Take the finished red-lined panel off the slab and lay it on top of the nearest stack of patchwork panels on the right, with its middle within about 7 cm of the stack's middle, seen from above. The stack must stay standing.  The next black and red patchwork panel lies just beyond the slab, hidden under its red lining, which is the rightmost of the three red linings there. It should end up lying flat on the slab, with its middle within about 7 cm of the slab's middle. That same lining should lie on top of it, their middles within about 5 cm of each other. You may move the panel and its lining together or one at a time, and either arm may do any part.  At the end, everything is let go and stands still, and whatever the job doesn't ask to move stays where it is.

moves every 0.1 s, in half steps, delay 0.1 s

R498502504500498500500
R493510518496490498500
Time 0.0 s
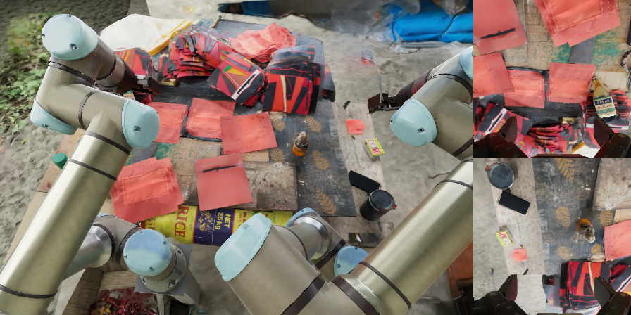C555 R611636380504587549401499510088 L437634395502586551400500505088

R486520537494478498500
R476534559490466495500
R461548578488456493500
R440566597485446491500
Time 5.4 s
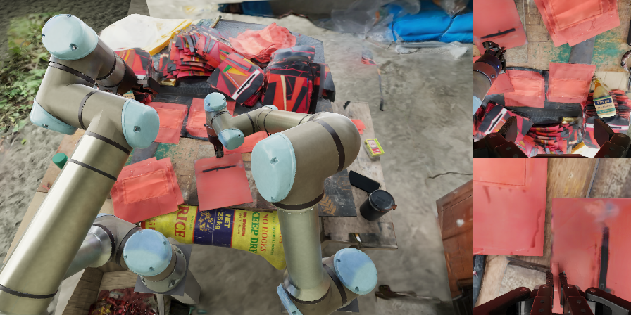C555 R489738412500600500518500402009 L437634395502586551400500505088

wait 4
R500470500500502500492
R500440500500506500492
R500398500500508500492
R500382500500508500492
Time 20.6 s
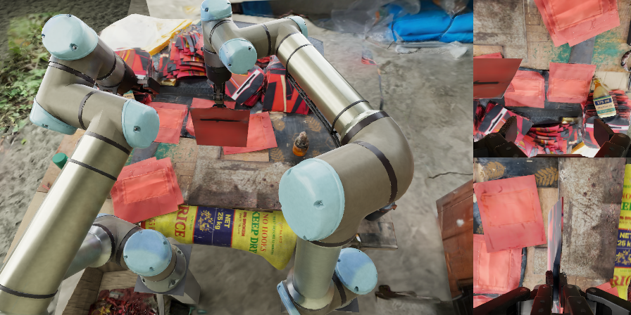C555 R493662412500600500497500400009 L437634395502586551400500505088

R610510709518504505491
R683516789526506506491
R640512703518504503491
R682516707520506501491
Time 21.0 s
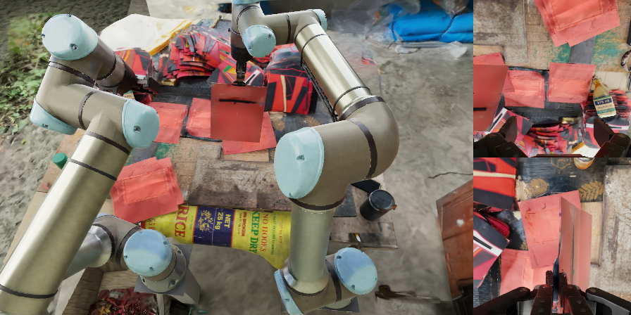C555 R515664449497599511494511401009 L437634395502586551400500505088

R736524716524506497491
R715520691522506497491
R708522647518504493491
R500500500500500500492
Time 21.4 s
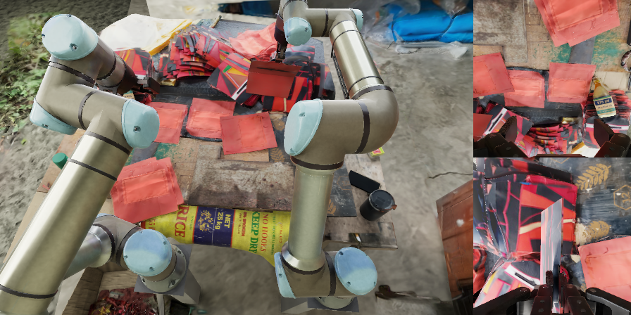C555 R549667482499597523491523403009 L437634395502586551400500505088

R500500500
R409492442492498504492
hold
hold
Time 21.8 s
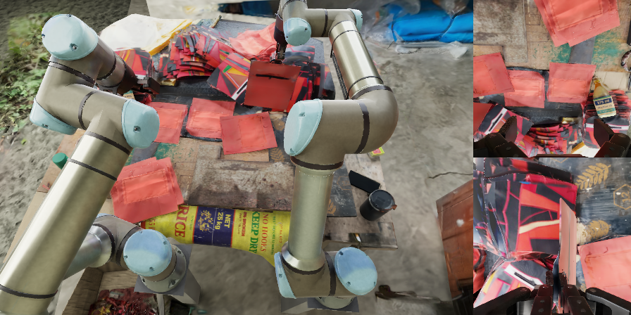C555 R549667482499597523491523403009 L437634395502586551400500505088

hold
hold
hold
hold
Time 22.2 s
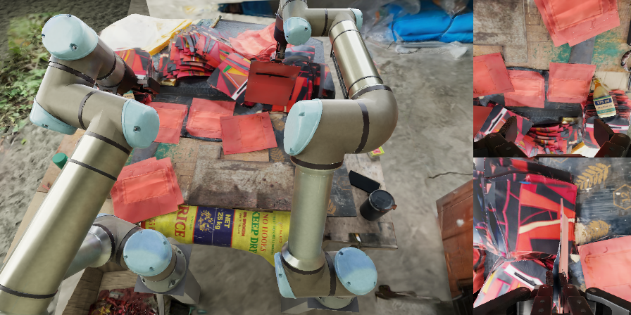C555 R549667482499597523491523403009 L437634395502586551400500505088

hold
hold
R510490497
R520480495
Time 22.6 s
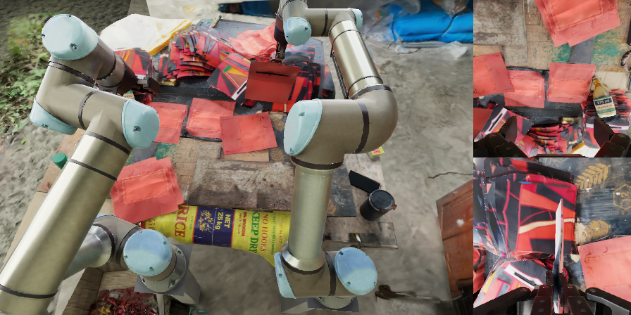C555 R549667482499597523491523403009 L437634395502586551400500505088

R530482494
R532486498
R534496498
R534496500
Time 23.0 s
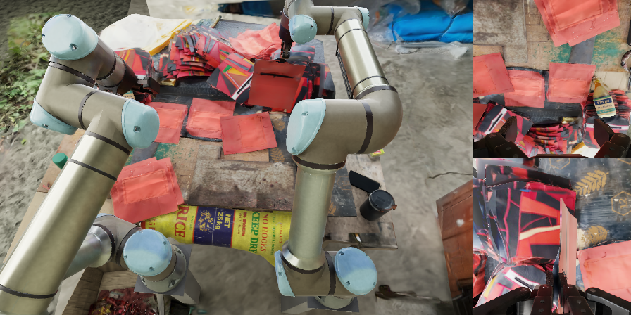C555 R553665481499597523491523403009 L437634395502586551400500505088

R522496499
R520496499
R524498499
R532498500
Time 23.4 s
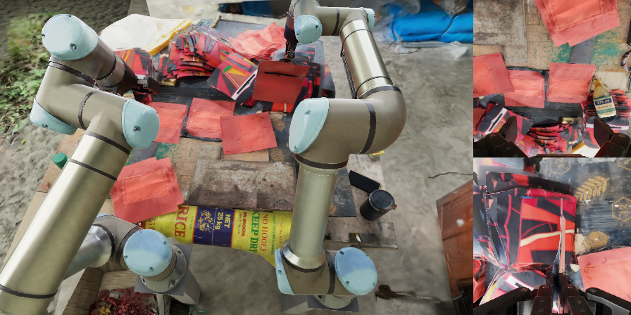C555 R557665481499597523491523403009 L437634395502586551400500505088

R534500500
R522498499
R522498501
R524496505
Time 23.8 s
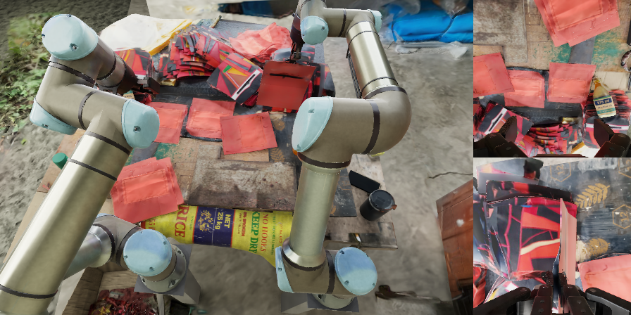C555 R563666481499597523491522403009 L437634395502586551400500505088

R532498508
R531500510
R522502505
R519500511
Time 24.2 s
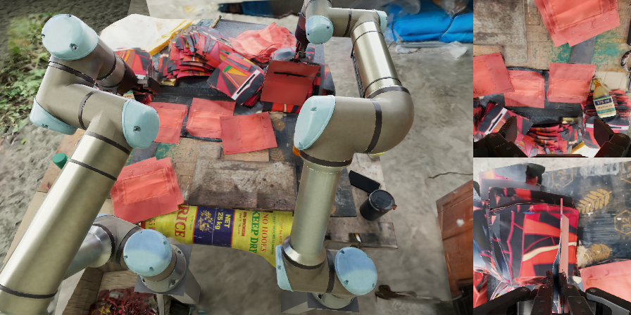C555 R568666482499597523491523403009 L437634395502586551400500505088

R519500517504500498492
R525500524
R525502522
R517500515502500498492
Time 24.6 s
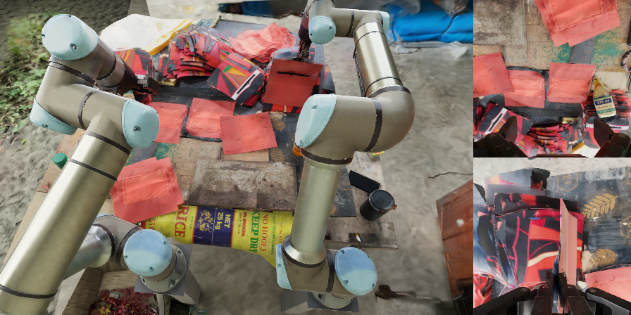C555 R572666485500597525491525403009 L437634395502586551400500505088

R511500517
R509500519504502498492
R509498523
R509500521
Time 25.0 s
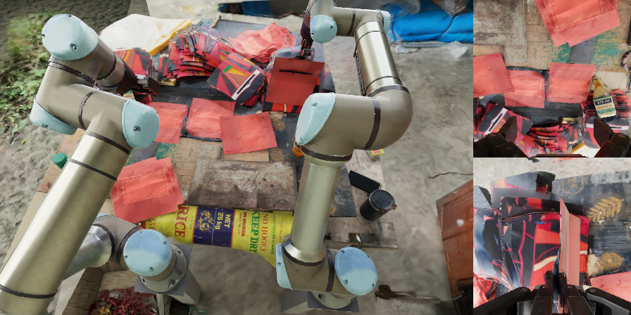C555 R574667489501597526491526404009 L437634395502586551400500505088

R509500521502500498492
R507500516
R507500512
R505498512502502500492
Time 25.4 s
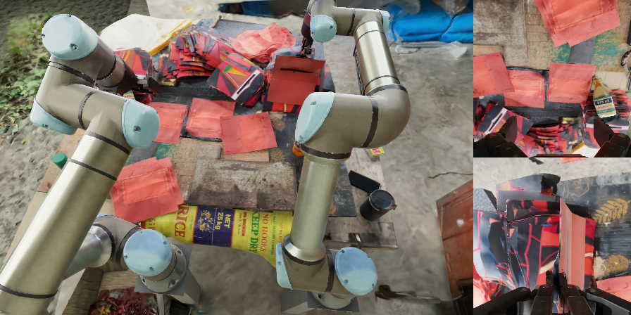C555 R575667492501596527491527404009 L437634395502586551400500505088

R505500510
R505498512
R505498512502500498492
R503498510
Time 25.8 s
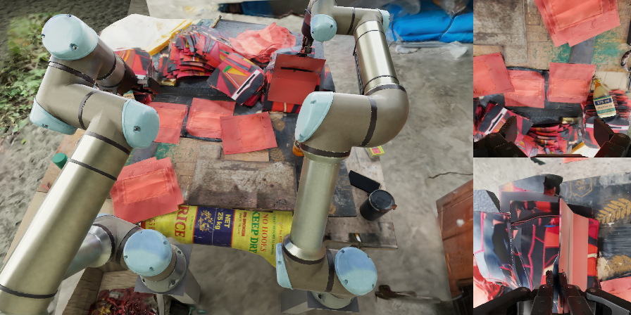C555 R576667494502596528490528405009 L437634395502586551400500505088

R504500508
R502500508
R502500506
R502500506
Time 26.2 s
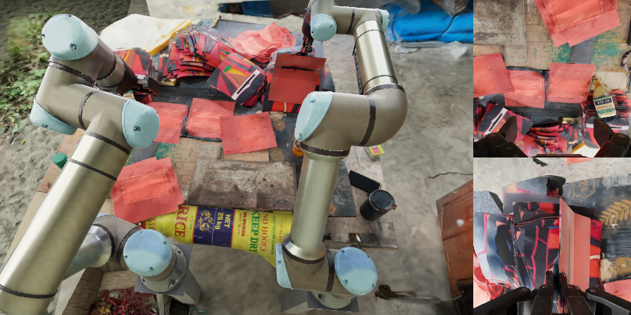C555 R577667495502596529490529405009 L437634395502586551400500505088

R502500506502500500492
R502500506
R502498506
R502496504
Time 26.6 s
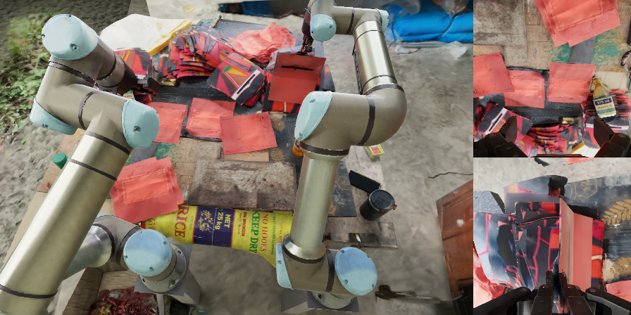C555 R577667497502596529490529405009 L437634395502586551400500505088

R504498506
R504500506
R502500506
R502500504502500498492
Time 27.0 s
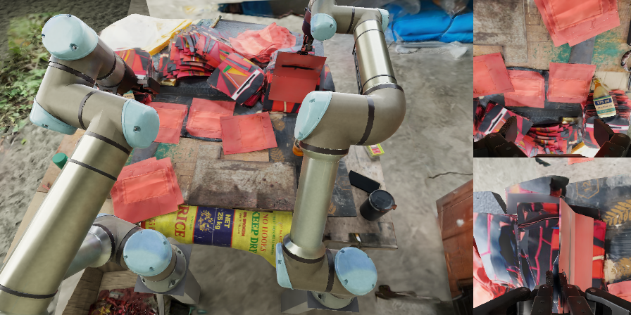C555 R578667498502596530490530405009 L437634395502586551400500505088

R502500504
R502500504
R500494502
hold
